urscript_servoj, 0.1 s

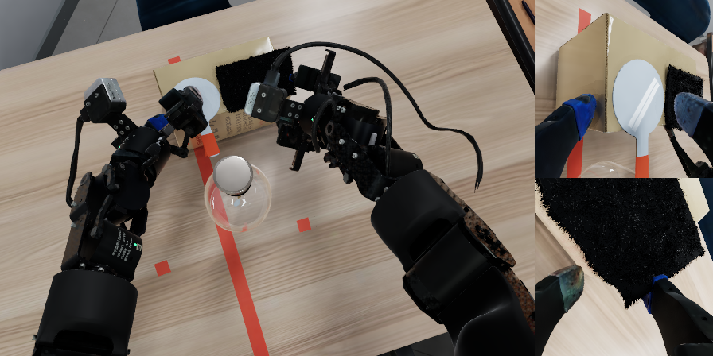R joints 46 11 -42 19 -14 18 -1, 468 -147 71, 67 19 -72, 70 -51 51, 41. L joints -47 1 35 21 -69 -6 17, 480 6 118, 70 -47 -54, 2 -74 67, 63. Camera 132 -14 817, 29 -9 -95, -29 -96 0
servoj([0.8087, 0.1913, -0.7255, 0.3306, -0.2477, 0.3113, -0.0145]) # right
rq_move(141) # right
servoj([-0.8198, 0.0111, 0.6131, 0.3744, -1.2083, -0.1068, 0.2938]) # left
rq_move(81) # left

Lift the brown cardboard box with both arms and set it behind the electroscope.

servoj([0.8056, 0.1827, -0.7258, 0.3359, -0.2454, 0.3146, -0.0152]) # right
rq_move(143) # right
servoj([-0.8156, 0.0079, 0.6099, 0.3862, -1.2148, -0.0961, 0.3032]) # left
rq_move(85) # left
